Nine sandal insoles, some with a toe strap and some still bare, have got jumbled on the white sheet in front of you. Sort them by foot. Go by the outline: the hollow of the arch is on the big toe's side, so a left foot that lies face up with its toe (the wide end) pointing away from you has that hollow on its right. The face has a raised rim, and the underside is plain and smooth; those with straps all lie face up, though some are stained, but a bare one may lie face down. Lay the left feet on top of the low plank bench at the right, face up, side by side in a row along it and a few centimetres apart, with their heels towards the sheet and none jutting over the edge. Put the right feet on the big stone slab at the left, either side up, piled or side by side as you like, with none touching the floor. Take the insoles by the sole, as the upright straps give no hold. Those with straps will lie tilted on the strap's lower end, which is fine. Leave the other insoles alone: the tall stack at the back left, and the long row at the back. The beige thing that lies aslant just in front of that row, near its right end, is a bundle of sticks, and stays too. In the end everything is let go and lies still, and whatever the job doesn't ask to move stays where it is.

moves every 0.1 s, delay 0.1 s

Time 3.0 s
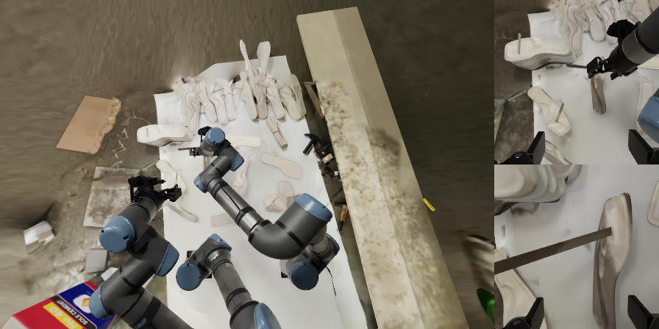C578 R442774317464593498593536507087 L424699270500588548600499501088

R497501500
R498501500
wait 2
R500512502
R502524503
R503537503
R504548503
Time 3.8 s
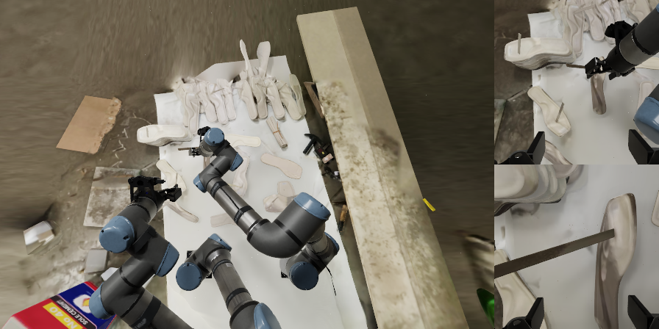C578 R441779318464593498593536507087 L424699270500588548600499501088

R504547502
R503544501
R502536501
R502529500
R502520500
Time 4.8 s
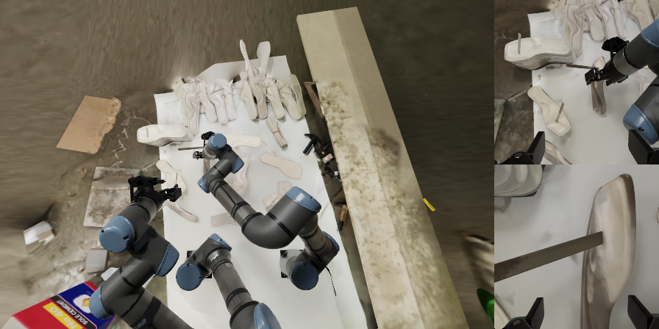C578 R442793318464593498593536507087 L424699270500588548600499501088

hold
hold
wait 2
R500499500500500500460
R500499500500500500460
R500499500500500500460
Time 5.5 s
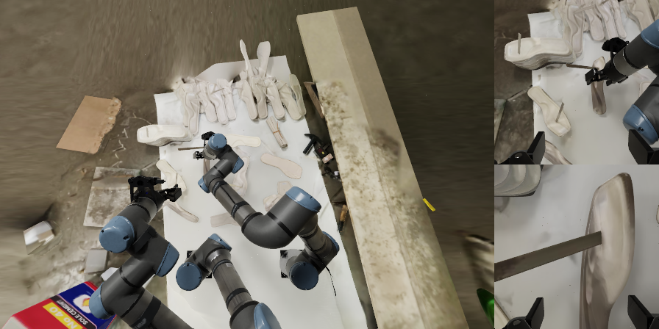C578 R442794318464593498593536507081 L424699270500588548600499501088

R500499499
R500499499500500500460
R500499499500500500460
R500499499500500500460
R500499499500500500460
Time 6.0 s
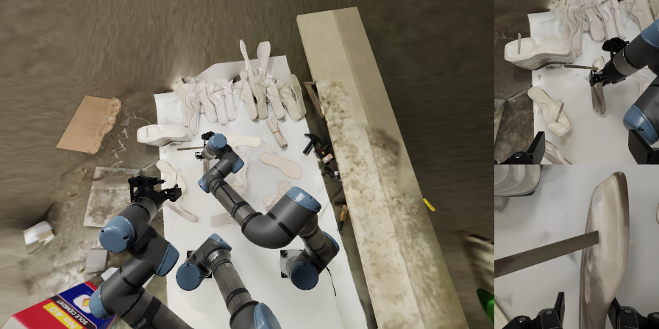C578 R442794318464593498593536507038 L424699270500588548600499501088

R500486499500500500462
R500473499500500500476
R500463499500500500490
R499455500500500500492
R499458500
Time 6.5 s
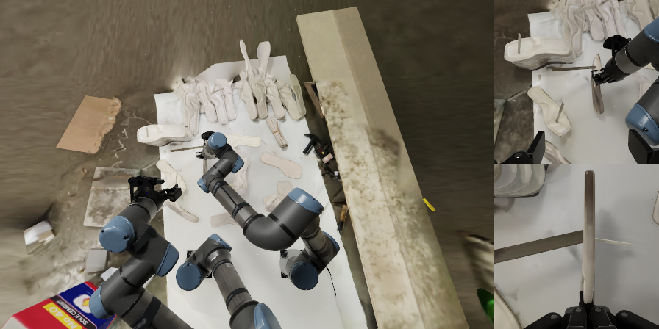C578 R443786317465594497593535507003 L424699270500588548600499501088

R499463500
R499474500
R499483500
R499491500
R498495500
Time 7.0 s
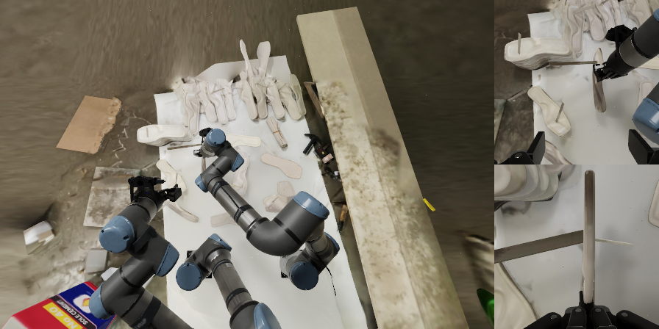C578 R443779317465594497593535506003 L424699270500588548600499501088

R498497500
R499499500
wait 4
R502487501
R504472501
R521450502500503501497
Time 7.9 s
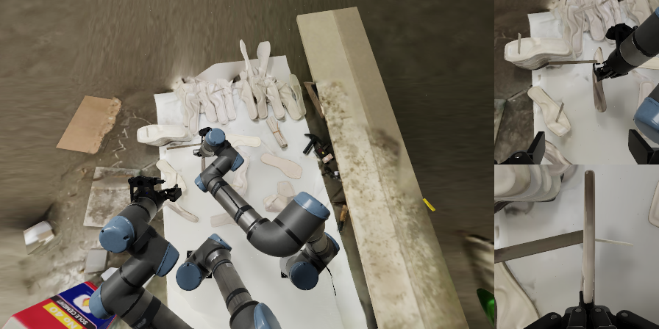C578 R443777317465594497593535507003 L424699270500588548600499501088

R537432504500506502497
R561428506500511503497
R580430507500515504497
R597441507500519504497
R607451507500522505497
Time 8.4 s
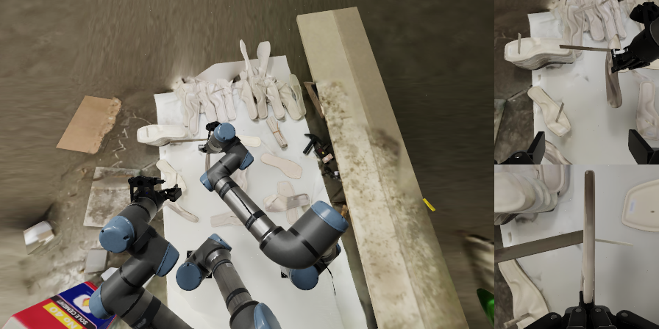C578 R458757318462592501592538498003 L424699270500588548600499501088

R614461508500524505497
R618469508501525506497
R620475509501526506497
R621480508501526506497
R622482508502526506497
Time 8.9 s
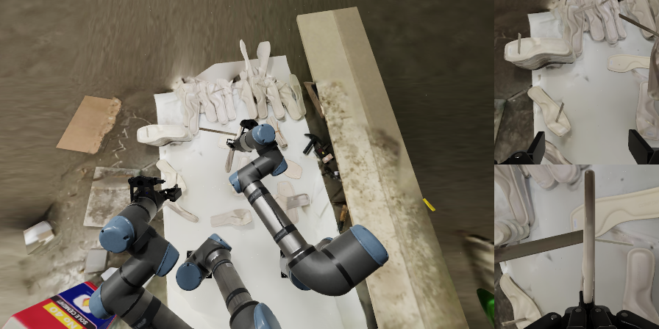C578 R496746320458590513586544473003 L424699270500588548600499501088

R622483508502526506497
R623484508502526505497
R623484509503526505497
R623484509503526505497
R623484509503526505497
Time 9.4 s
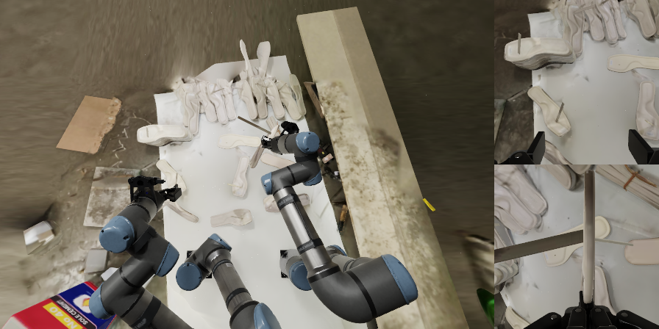C578 R529741321459587526575549455003 L424699270500588548600499501088

R623484508504526505497
R623484508504526505497
R623484508504526504497
R624484508504526504497
R624484508504526504497
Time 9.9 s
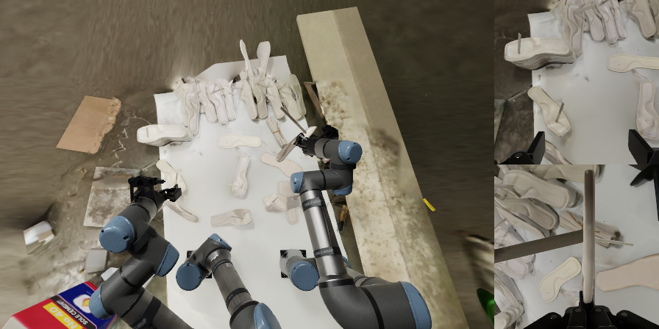C578 R569736323464584541556554437003 L424699270500588548600499501088

R624483509505526504497
R624483509505526503497
R624484509505526503497
R625487509505525503497
R625489509505524503497
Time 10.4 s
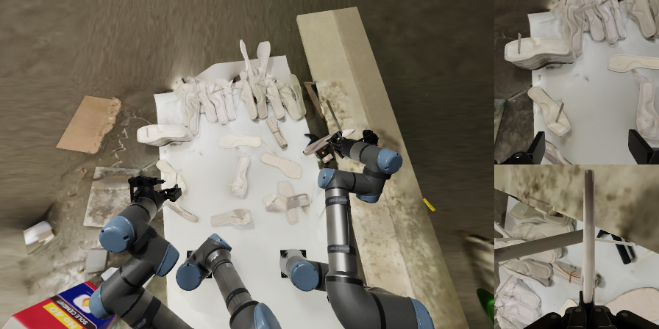C578 R603731324473581553538559429003 L424699270500588548600499501088

R625495509504521502497
R625500508504518502497
R613511507503513501497
R601521506502508500497
R575530504501505500497
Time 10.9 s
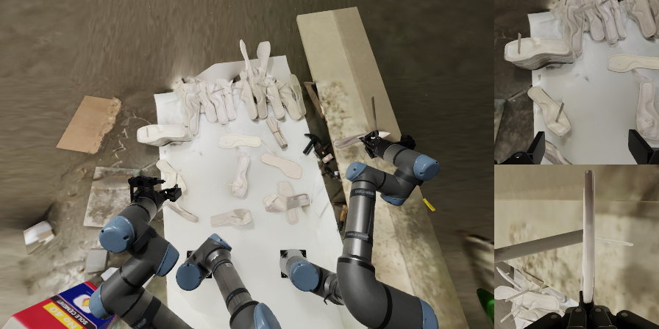C578 R641731326483578560522563425003 L424699270500588548600499501088

R552535503
R531534502
R517531501
R509523501
R505516500
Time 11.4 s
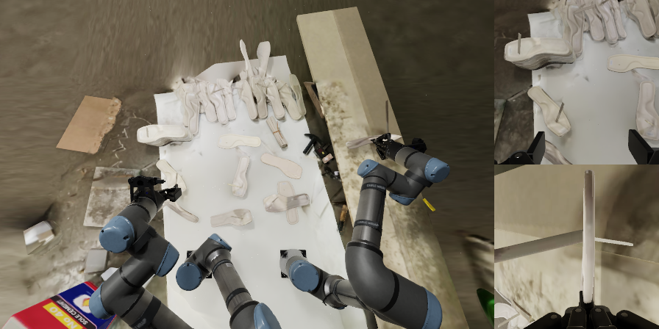C578 R651740326484578561521563425003 L424699270500588548600499501088

R503510500
R502506499
R501504499
R501504499
R501503499
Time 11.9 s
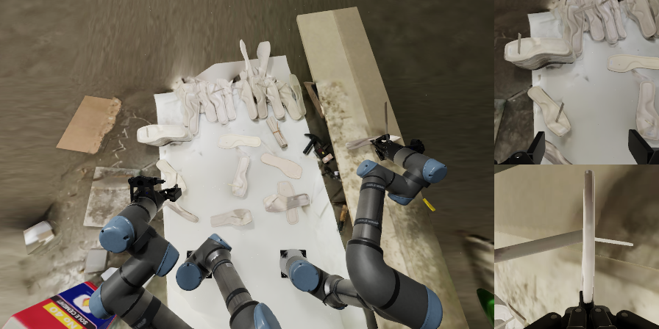C578 R651741326484578561521563425003 L424699270500588548600499501088

R501503500
R501503500
R501502500500500500540
R501502500500500500540
R501502500500500500540
R501501500500500500540
R501501500500500500540
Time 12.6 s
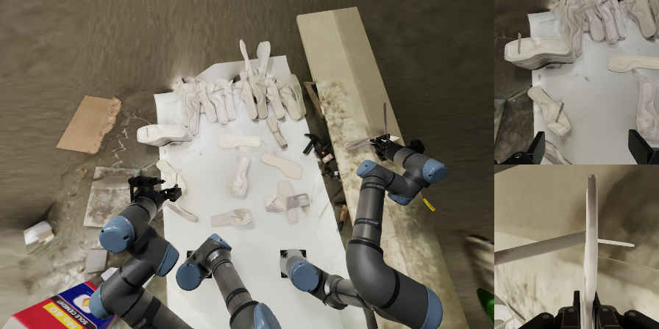C578 R651741326484578561521563425030 L424699270500588548600499501088

R501501499500500500540
R499487498500500500540
R497473496500500500540
R477468477497500500536
R457465459494501499522
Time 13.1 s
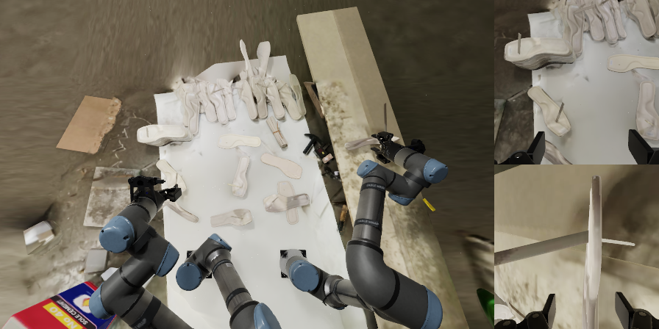C578 R650737324484578561521563425081 L424699270500588548600499501088

R437479441487502497508
R424494427481504495505
R417509420476505493500
R414519416472505492500
R413527414470506492500
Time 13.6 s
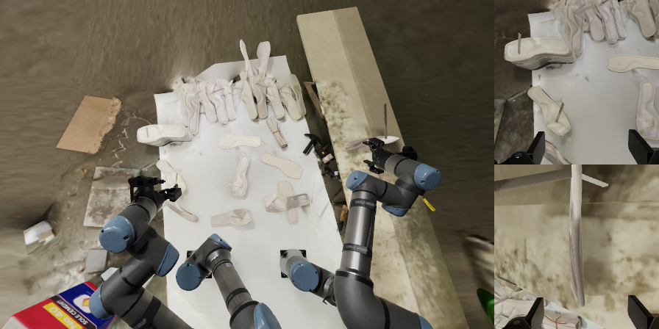C578 R629734307489587547520549415087 L424699270500588548600499501088

R413532413470506492500
R414537413469506492500
R416541414469506493500
R419549417471505493500
R421556419473505494500
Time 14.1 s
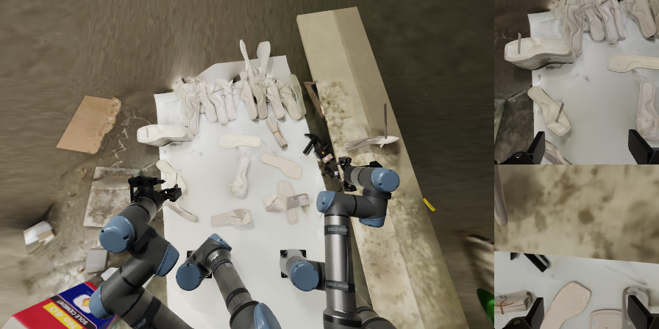C578 R602745283496598517517518403087 L424699270500588548600499501088

R427567426480504495500
R432577431487502497500
R445582444492501498500
R457584456496501499500
R471574470
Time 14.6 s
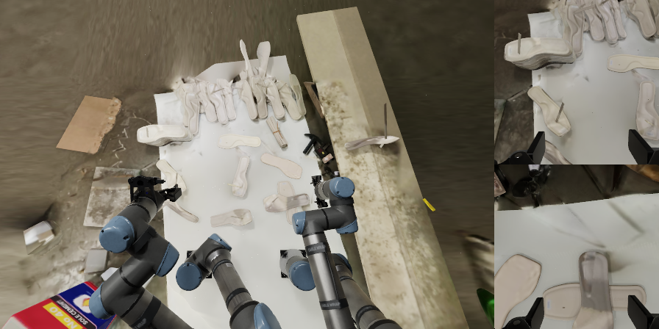C578 R580766264499600501514501401087 L424699270500588548600499501088

R481564480
R489549488
R494539493
R497526496
R499516498
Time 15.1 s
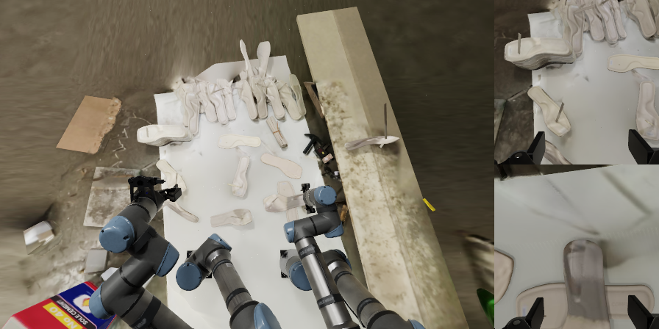C578 R576782259499600500513500401087 L424699270500588548600499501088

R500509498
R500505499
R500502499
hold
hold
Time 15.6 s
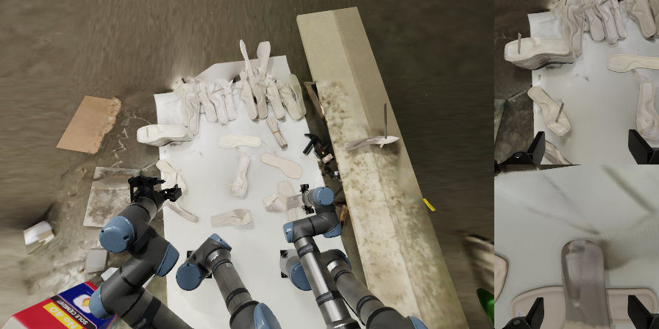C578 R576785259499600500513500401087 L424699270500588548600499501088

hold
R501513500
R503525500
R503538500
R503548500
R503547500
R502543500
R501535500
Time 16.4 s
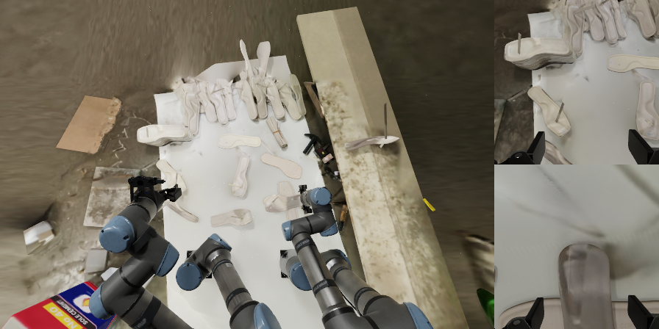C578 R576796259500600500513500401087 L424699270500588548600499501088

R501529499
R501519499
R501512499
R501507500
R501504500
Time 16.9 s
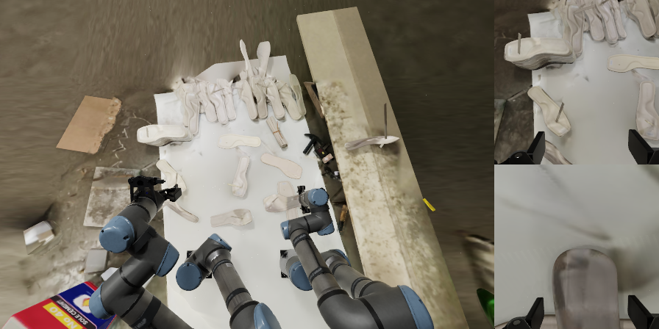C578 R576803259500600500513500401087 L424699270500588548600499501088

R501502500
hold
hold
hold
R500500500500499500460
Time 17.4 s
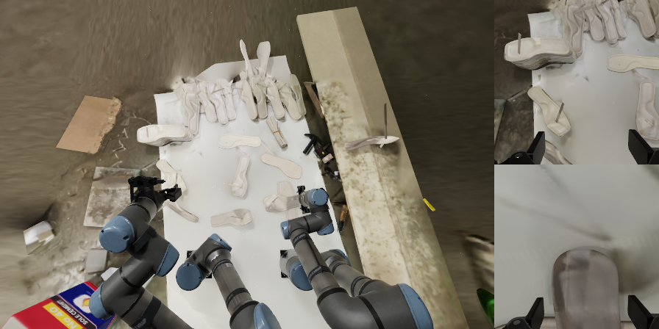C578 R576803259500600500513500401087 L424699270500588548600499501088

R500500500500499500460
R499500500500499500460
hold
R499500500500500500460
R499500500500500500460
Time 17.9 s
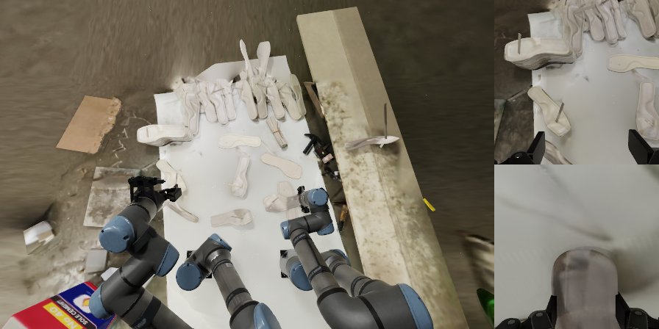C578 R576803259500600500514500401059 L424699270500588548600499501088

R499487500500500500460
R499475500500500500460
R499463500500500500460
R499456501
R499459500
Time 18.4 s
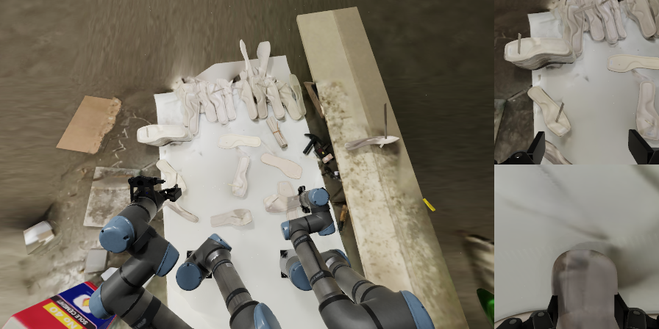C578 R576798259500600500514500401059 L424699270500588548600499501088

R499464500
R499474500
R499483500
R500490501
R500495501
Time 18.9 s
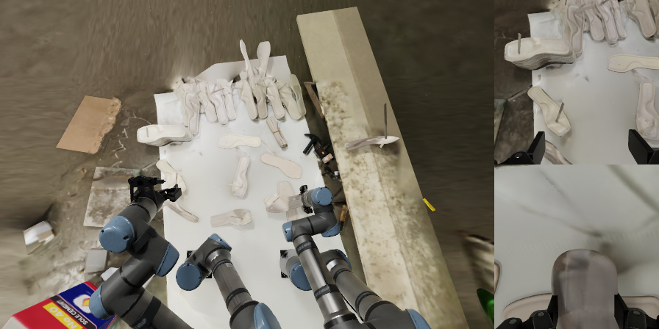C578 R576789259500600500514500401059 L424699270500588548600499501088

R500497501
R500498501
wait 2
R500484501500496500490
R500469501500492500490
R503448502500474500490
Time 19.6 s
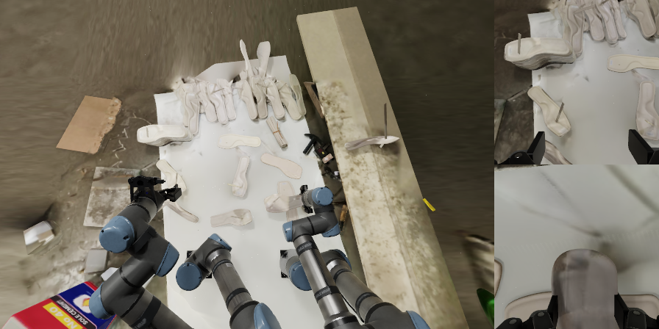C578 R576787259500600500516500401059 L424699270500588548600499501088

R505431503500457500490
R509423505500441500490
R512420507500430500490
R518421510500424500490
R522422512500421500490
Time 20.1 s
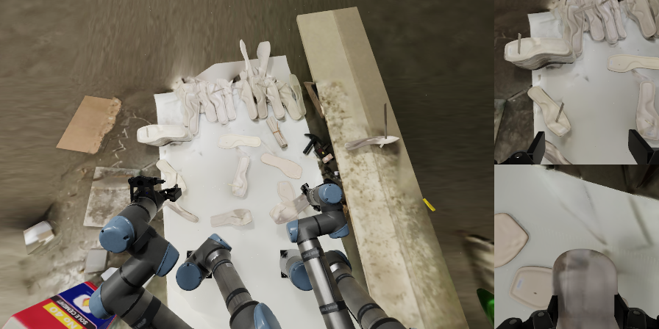C578 R579764261500600499569500428059 L424699270500588548600499501088

R529427516500420501490
R535430520500419501490
R543436525500417501490
R550442530500415500490
R557451534500412500490
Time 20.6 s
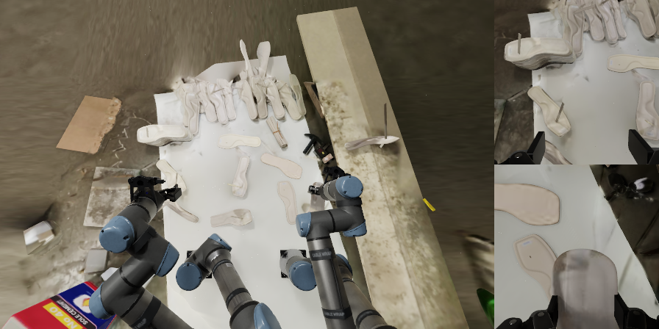C578 R587747266500600499599500488059 L424699270500588548600499501088

R564458539500410500490
R571467542500407500490
R576474546500404500490
R581482548500401500490
R585488551500398500490
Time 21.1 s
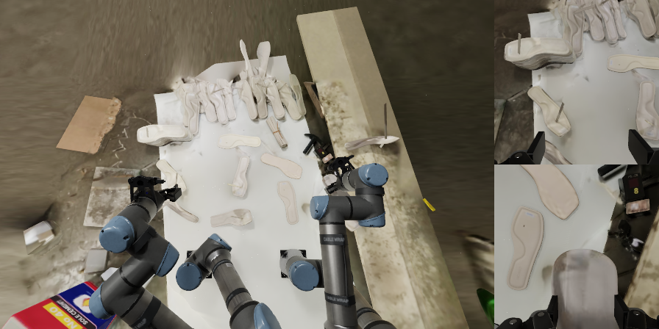C578 R602737274500600500582500557059 L424699270500588548600499501088

R592496554500396500490
R597503558500393500490
R598517558500406500490
R598529558500419500490
R585539549500435499490
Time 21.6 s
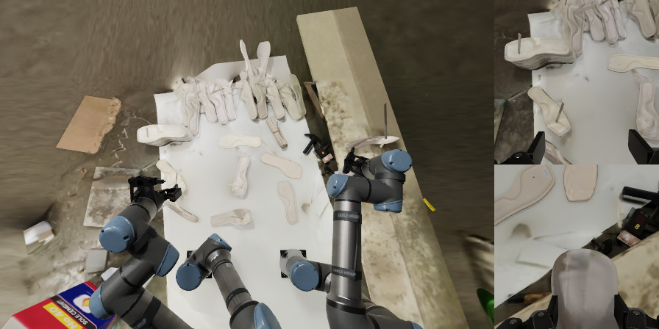C578 R623737286500600500516500599059 L424699270500588548600499501088

R570547540500452499490
R551545528500468499490
R530539516500482500490
R516526508500491500490
R507517504500496500490
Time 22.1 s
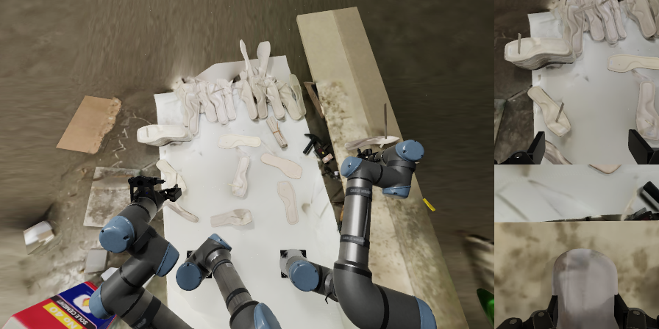C578 R638749294501600500483500598059 L424699270500588548600499501088

R503510501
R501506501
R500504500
R500503500
R500502500
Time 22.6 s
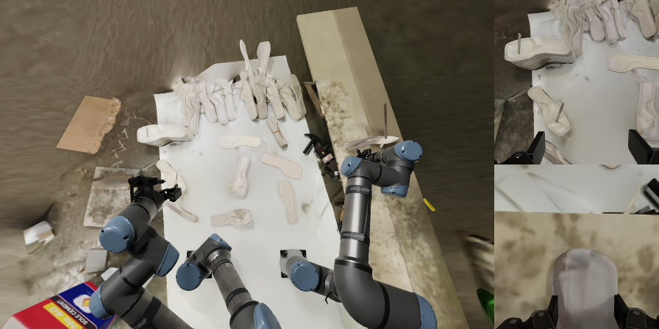C578 R638750294501600500482500598058 L424699270500588548600499501088

R500502500
hold
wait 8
R500499500500500500529 L507509508500499500500
R500499500500500500529 L514518517499498500500
R500499500500500500529 L527535533497491500500
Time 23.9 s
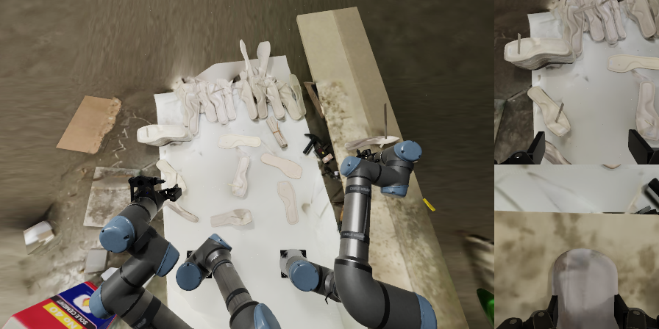C578 R638751294501600500482500598060 L426701271500588548600499501088

R500499500500500500529 L538549546495484499500
R500483500500500500526 L547560557492474499500
R501468499500500500510 L554568563490467498500
R509448494500503500500 L558572567489461497500
R518433489500506500500 L561574569488458496500
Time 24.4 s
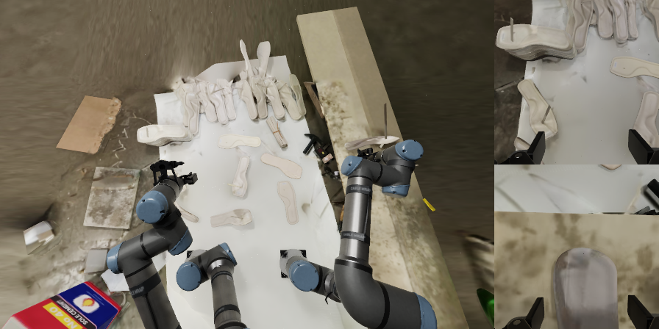C578 R639747294501600500482501598087 L437716285492592539597499523088

R524438484500507500500 L562575570488456495500
R528446481500508500500 L563574570488456494500
R527461482500507500500 L563575570489455493500
R524472484500505500500 L563576570489455492500
R517482488501503500500 L563577570490455491500
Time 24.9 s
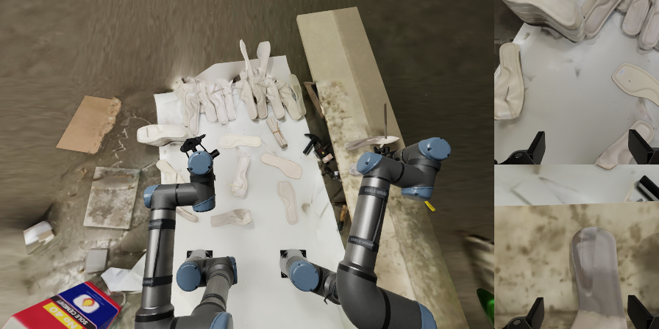C578 R646730289501600499489501599087 L458740308484597519574499568088

R511489492 L562577570491455490500
R506493496 L562577570492455488500
R503496498 L563577570493455487500
R501497499 L562577570494455487500
R500498500 L562576569495456487500
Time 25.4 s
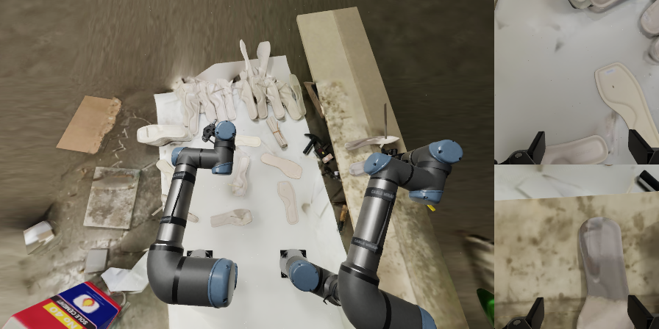C578 R649729287501600500490500600087 L476761326489599505539499592088

L557570563497463489500
L551563557498470491500
L542552547499479493500
L534542539499486495500
L525531529500492497500
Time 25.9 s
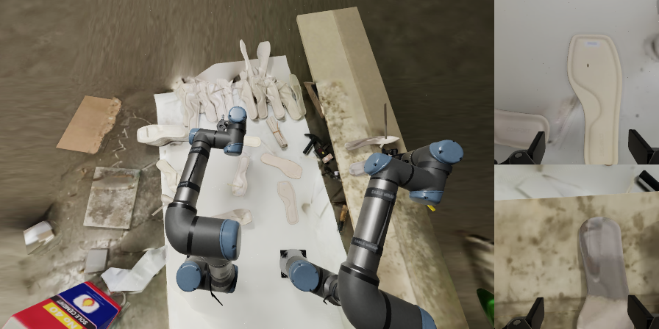C578 R648728287501600500490500600087 L492780344499600500506500600088

L519524522500495498500
L513516515
L508510509
L505505505
L503503503
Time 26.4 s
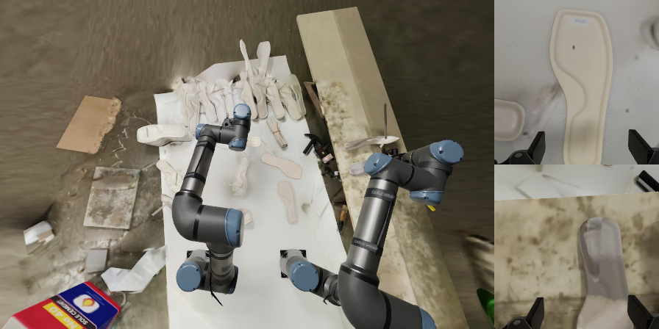C578 R648728287501600500490500600087 L496785348500600500503500600088

L502501502
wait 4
L499512501
L497524502
L496537502
L496547501
L496546501
